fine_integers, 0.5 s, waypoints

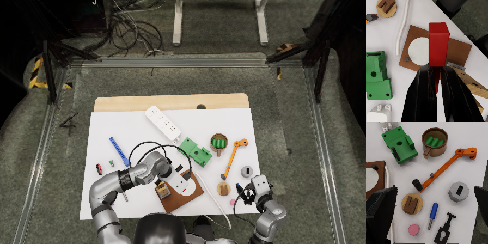R 225 -284 210, 72 31 -63, 36 -93 -5, 80. L 224 -15 227, -24 -34 -91, -72 69 -7, 8. Camera 65 -42 1196, 38 0 -92, -3 -100 -1
22466,-28351,20994,-26281,-4555,-12402,7980,22404,-1519,22702,10592,-25448,3183,765

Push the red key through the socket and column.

22470,-28360,21004,-26284,-4554,-12407,7980,19380,-2442,17702,10016,-28205,1852,0
